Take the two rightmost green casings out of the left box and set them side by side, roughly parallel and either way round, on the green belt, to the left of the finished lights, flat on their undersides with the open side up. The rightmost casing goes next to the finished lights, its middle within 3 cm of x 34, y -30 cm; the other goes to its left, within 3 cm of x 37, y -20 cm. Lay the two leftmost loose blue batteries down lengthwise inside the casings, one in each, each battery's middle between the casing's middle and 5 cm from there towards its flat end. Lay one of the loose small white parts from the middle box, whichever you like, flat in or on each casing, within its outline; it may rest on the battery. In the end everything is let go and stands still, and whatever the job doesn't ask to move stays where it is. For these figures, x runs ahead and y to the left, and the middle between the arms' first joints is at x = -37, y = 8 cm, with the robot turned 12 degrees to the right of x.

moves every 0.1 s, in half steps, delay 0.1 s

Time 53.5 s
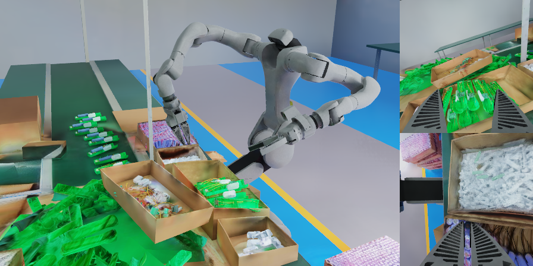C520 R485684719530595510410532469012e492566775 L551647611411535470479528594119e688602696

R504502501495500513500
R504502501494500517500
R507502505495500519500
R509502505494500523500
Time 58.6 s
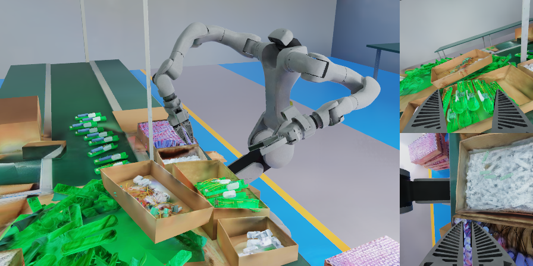C520 R489682720536592512412538470016e492567774 L551647611411535470479528594119e688602696

R500510500e502492494
R499506497
R499506497
R499506497
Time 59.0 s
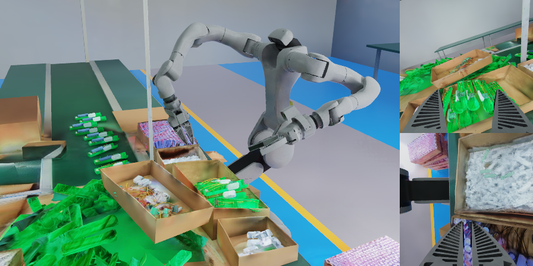C520 R489684720536592512412538471016e492566773 L551647611411535470479528594119e688602696

R499506497
R499506497
R499506497
R499506497e502490494
R494504498e503490492
R500500500
R500500500500500500500
R509504503
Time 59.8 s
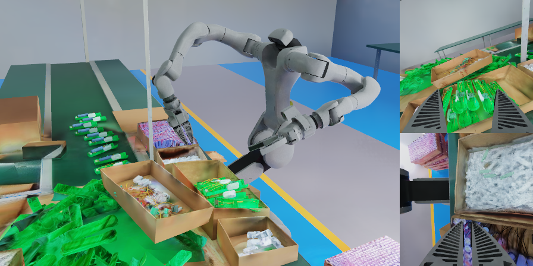C520 R489683721537592512413539471015e493565772 L551647611411535470479528594119e688602696

R509504503
R506500502
R506498502
R506496502
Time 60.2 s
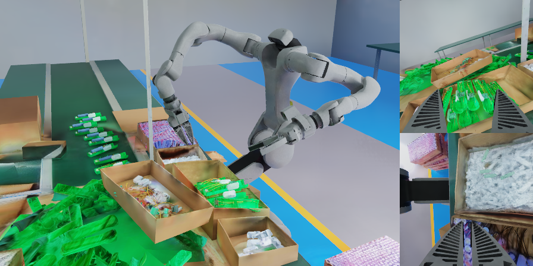C520 R489683721536592512412538470015e493565772 L551647611411535470479528594119e688602696

R515498506
R515500506
R513500505
R512500502
R512500502
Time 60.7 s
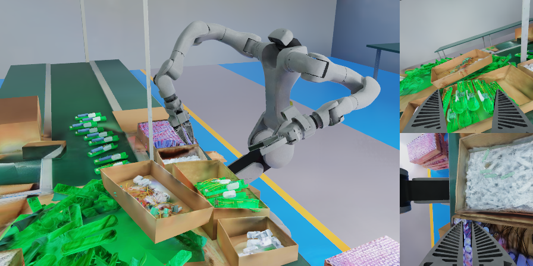C520 R489683721536593512412537470016e493564773 L551647611411535470479528594119e688602696

R511500504
R511500504
R510500502
R506498500
R504498500
hold
R501502498
R500504500
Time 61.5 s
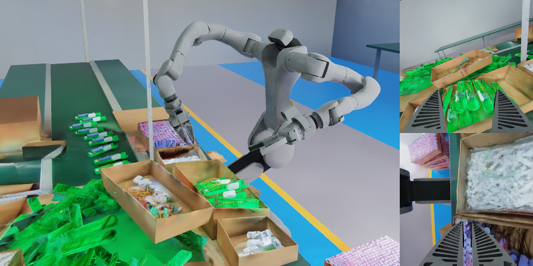C520 R490683721537592512412539471016e493564772 L551647611411535470479528594119e688602696

R500504500
R500506500
R500506500e503494491
R502506501e503492491
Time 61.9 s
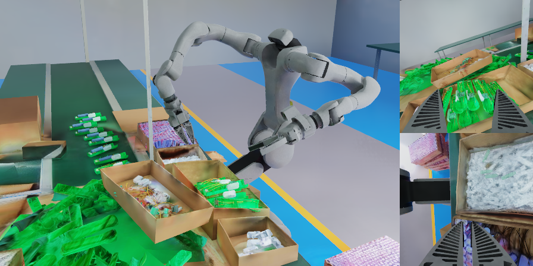C520 R490683721537592512413539471016e493564772 L551647611411535470479528594119e688602696

R500500500
R500500500
R500490500
R500490500
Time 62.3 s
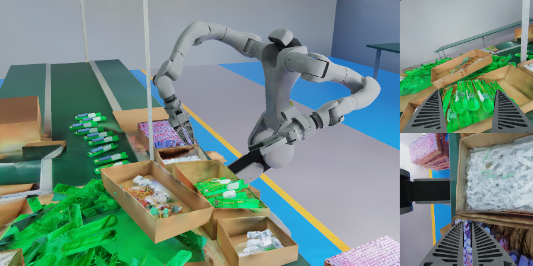C520 R490683721537592512413539471016e493563771 L551647611411535470479528594119e688602696

R500482500
R501484498
R499490497
R501496498
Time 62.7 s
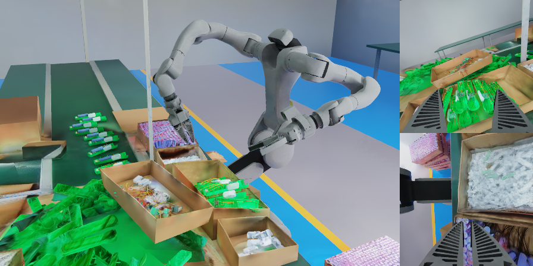C520 R490682721537592512413539471016e493562771 L551647611411535470479528594119e688602696

R501496498
R499496497
R499496497
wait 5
R498500499501500498500
R496502499500500496500
R496510500502498494500
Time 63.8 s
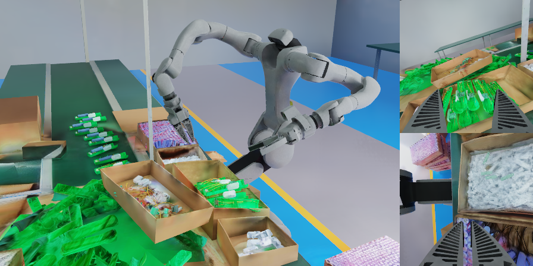C520 R489680720538592512413540471016e493563771 L551647611411535470479528594119e688602696

R496514500502498494500
R498514499
R499512502
R501508503
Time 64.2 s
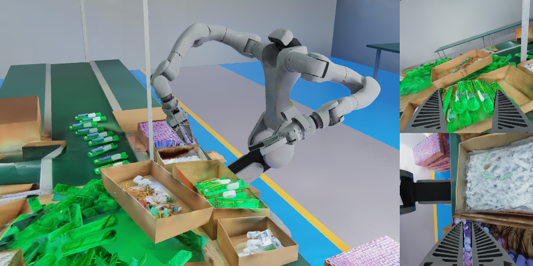C520 R488682720540591512414542471016e493565770 L551647611411535470479528594119e688602696

R503508503e504498489
R501508503e504496489
R497502497
R497502497
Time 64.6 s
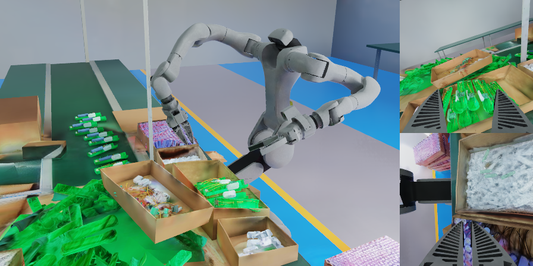C520 R489683721541590513414543471016e493565769 L551647611411535470479528594119e688602696

hold
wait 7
R498502499
R496502499
R494502500
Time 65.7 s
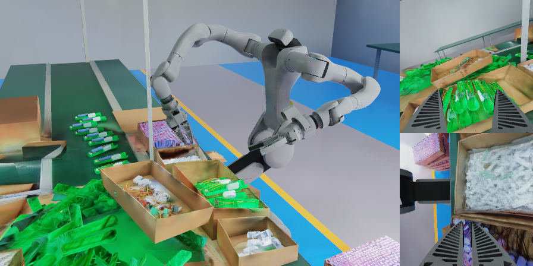C520 R488683720540591513414542471016e493565768 L551647611411535470479528594119e688602696

R494502500
R496502500
R497502501
R497502501
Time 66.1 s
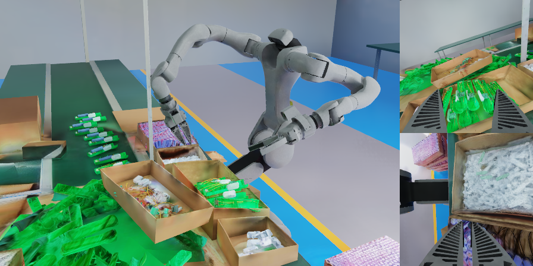C520 R486683719540591512414542471016e494565768 L551647611411535470479528594119e688602696

Re505498487
R499502502e505496487
hold
hold
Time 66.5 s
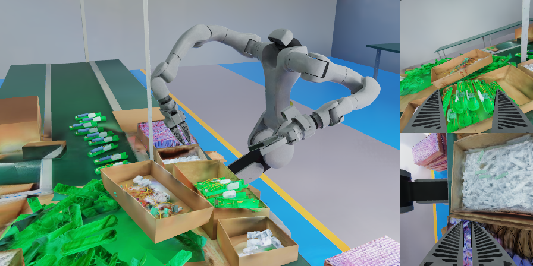C520 R486683719540591513414542471016e494565767 L551647611411535470479528594119e688602696

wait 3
R504500501
R504500501499500502500
R504500501499500504500
R502500501497500508500
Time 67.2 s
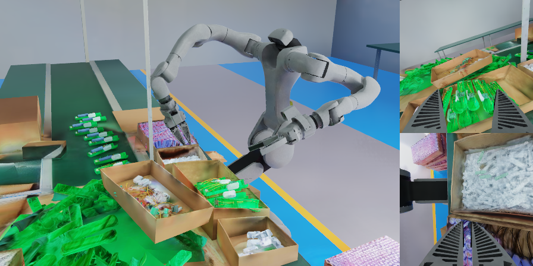C520 R486683719539591512414541470016e494563767 L551647611411535470479528594119e688602696

R502500501496500511500
R502500501494500517500
R504500501492500521500
R506498502493500525500
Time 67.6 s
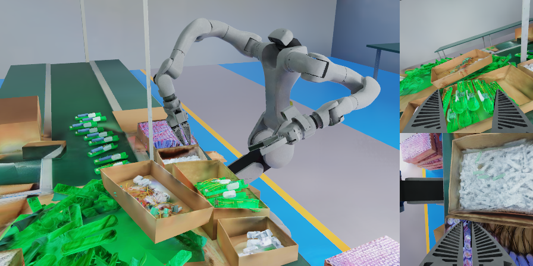C520 R485684719527596508409528469016e495556772 L551647611411535470479528594119e688602696

R507498505492500527500
R509500505490500528500
R509500505489500530500
R511500506492500527500
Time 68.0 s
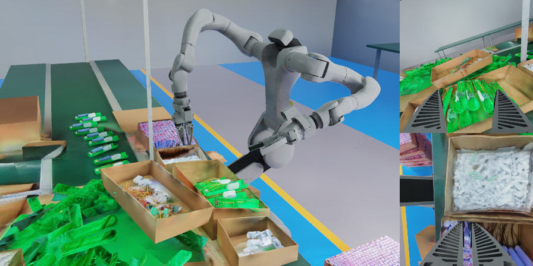C520 R485685719504600500405504468016e497548778 L551647611411535470479528594119e688602696

R514500507494500523500
R512500507494500517500
R511500506495500513500
R509500505498500506500
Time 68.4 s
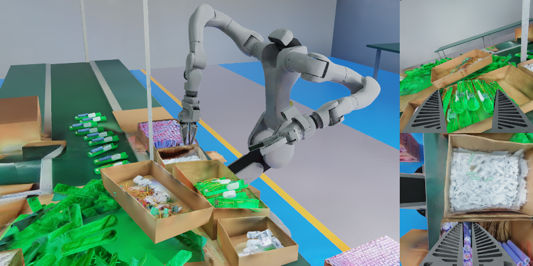C520 R485685719490599496406490468016e498544781 L551647611411535470479528594119e688602696

R511500506
R511500504
R509500503
R509500503
R511500504
R509500503
R509500503
R509500503
R509500503
R509500503
R509500503
R509500503
R509500503500500500495
R511500504500500500495
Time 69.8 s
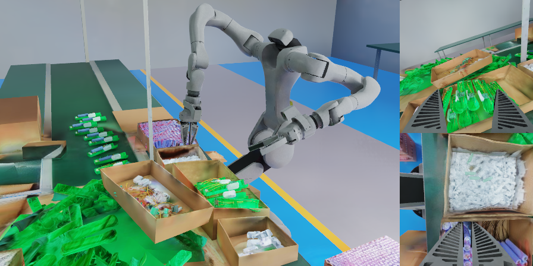C520 R485685719488599495406487468014e498544781 L551647611411535470479528594119e688602696

R509500503501500503500
R506500502500500506500
R506500502
R508500503
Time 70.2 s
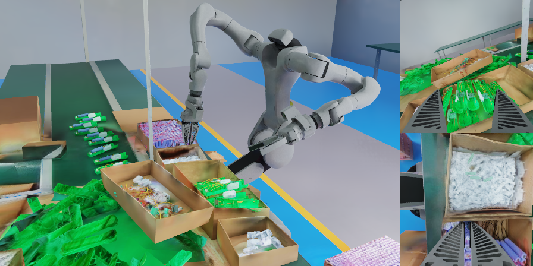C520 R485685719485599494407484468011e498543781 L551647611411535470479528594119e688602696

R506500502
R506500502
R506500502
R506500502
R506500502
R506500502
R506500502
R506500502
R504500501
R504500501
R504500501
R502500501498500506500
R500500500496500511500
R496500499497500509507
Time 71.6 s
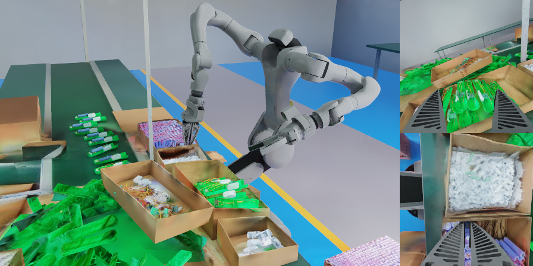C520 R485685719482598493407480468010e499543781 L551647611411535470479528594119e688602696

R492500497497500508507
R492500497499500504509
R493502495500500500507
R493502495500500494508
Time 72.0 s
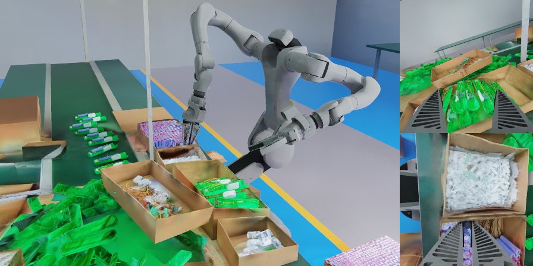C520 R484685719478597492408476469019e499543781 L551647611411535470479528594119e688602696

R492504497502500490506
R494506498506500483500
R494508498508500479500
R494510498508500479500
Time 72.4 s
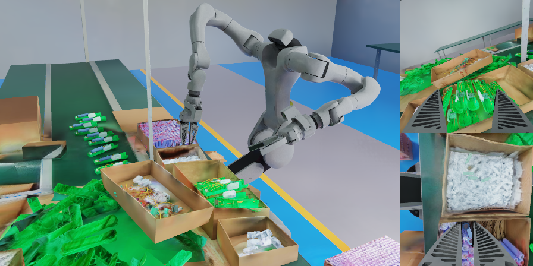C520 R484685718489599496406488468023e498545781 L551647611411535470479528594119e688602696

R494510500508500479500
R496512500508500477500e486534491
R494512498506500479500e485538488
R496514499505502481500
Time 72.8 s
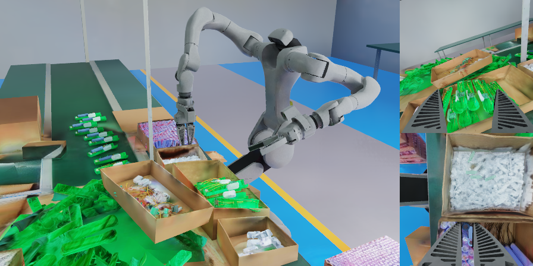C520 R484686719504600501405504468023e496549778 L551647611411535470479528594119e688602696

R496514499506500483500
R496514499503500491500
R496514499502500494500
R497510501
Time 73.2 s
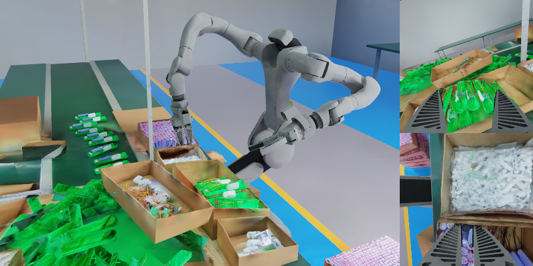C520 R484688718514599504406515469024e495554776 L551647611411535470479528594119e688602696

R496508500
R497506503500498500495
R497504503500498500495
R495504502499500502494
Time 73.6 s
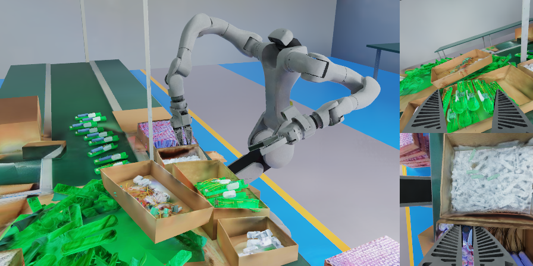C520 R484689718515599504406516468019e495555775 L551647611411535470479528594119e688602696

R495502502499500502494
R496502500499500502495
R496502500502500501495
R496502500502500501507
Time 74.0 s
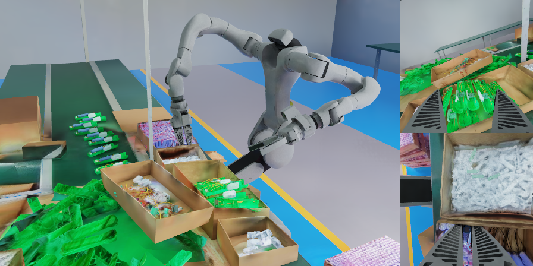C520 R484689719515599504406516468018e495555775 L551647611411535470479528594119e688602696

R496502500
R496502500
R496502500
R496500500
R496500500
R496502500
R496502500
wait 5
R494492500
R492484499
R486460497
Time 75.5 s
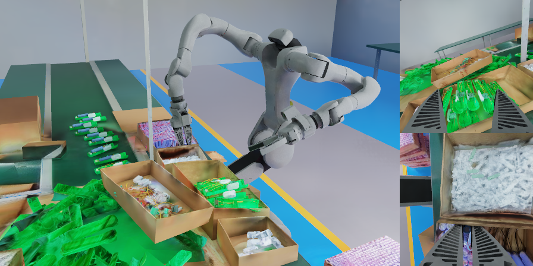C520 R484688719516599505406516469018e495554775 L551647611411535470479528594119e688602696

R481440493
R474414488
R471394487
R455394483493508508500e512462532
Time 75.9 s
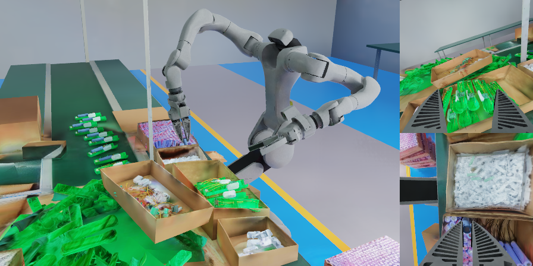C520 R481673718516599505407517469018e497548778 L551647611411535470479528594119e688602696

R446400480488516510500e509470544
R429444484475538516500
R412480478462556522500
R409498488459562523500
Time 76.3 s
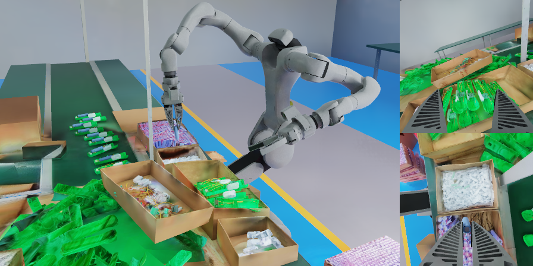C520 R470662713506599490401504486018e498545787 L551647611411535470479528594119e688602696

R407500485459564525500
R408506483459562523500e500574604
R404512477458562523500e500590592
R401528480459560519500
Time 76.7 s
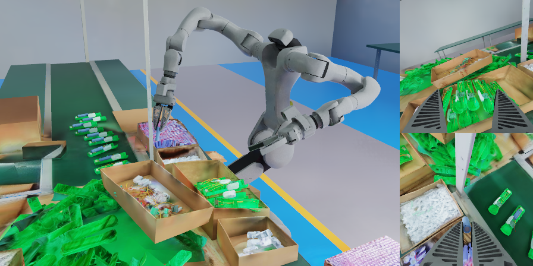C520 R446663709472589463408487538018e498557808 L551647611411535470479528594119e688602696

R395532474461558520500
R388536467461556518500
R387544465463554518500
R386554468468550518500e482618463
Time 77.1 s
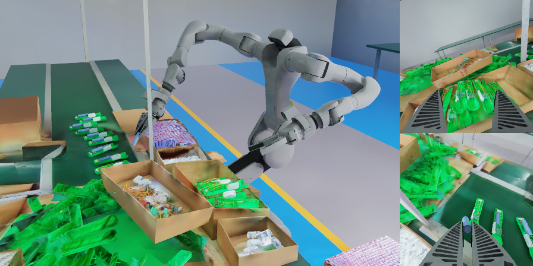C520 R421667702442570458434490574018e496575811 L551647611411535470479528594119e688602696

R394564465469544514500e486628446
R411582476478534509500
R426582475487524506500
R441564474492514505500
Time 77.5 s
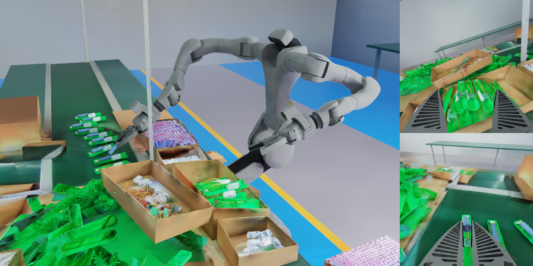C520 R400679697426558465456498590018e494594801 L551647611411535470479528594119e688602696

R458554476495506502500
R474538484
R483522487497502501500e508532479
R493510491e505522491
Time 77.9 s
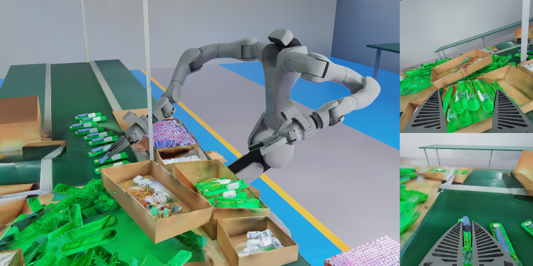C520 R394686694424556466458500591018e494602793 L551647611411535470479528594119e688602696

R503512499
hold
hold
hold
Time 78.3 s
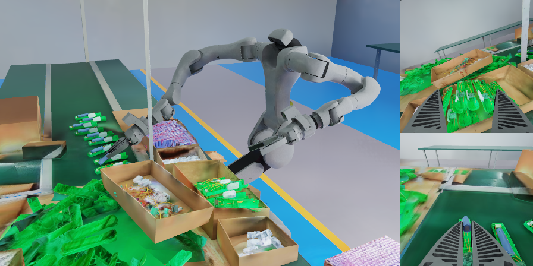C520 R394687693424556466459500591018e495605792 L551647611411535470479528594119e688602696

R498506499
R498512499
R501520498
R501524496
R503524499
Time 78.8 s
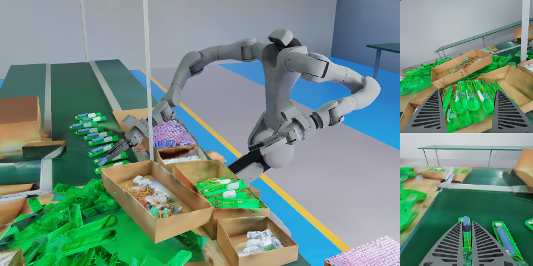C520 R393691693424556466459500591018e495606791 L551647611411535470479528594119e688602696

R503520499
R501512498
R499508497
hold
